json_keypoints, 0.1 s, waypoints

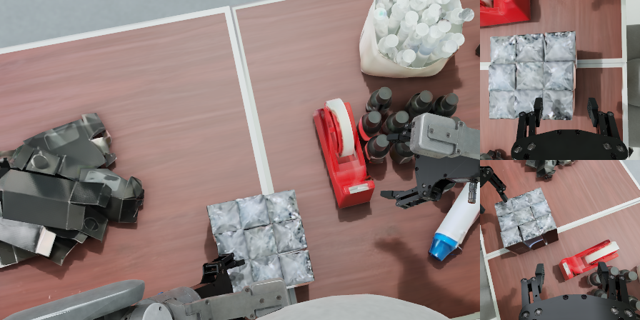R 307 -201 247, 23 67 -71, 95 -33 0, 68. L 197 31 139, 15 -52 -84, -99 -1 -17, 58. Camera 138 40 1253, 21 -4 -98, -18 -98 0
{"right": {"points": [279.4, -280.6, 332.2, 265.6, -186.3, 246.9, 349.2, -215.1, 247.3]}, "left": {"points": [178.9, 93.3, 240.4, 158.4, 30.7, 132.8, 235.2, 31.4, 146.0]}}

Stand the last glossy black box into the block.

{"right": {"points": [279.2, -280.8, 331.3, 264.7, -186.6, 245.8, 349.4, -215.0, 246.9]}, "left": {"points": [199.2, 123.5, 268.1, 170.0, 52.8, 165.4, 258.3, 56.7, 176.2]}}
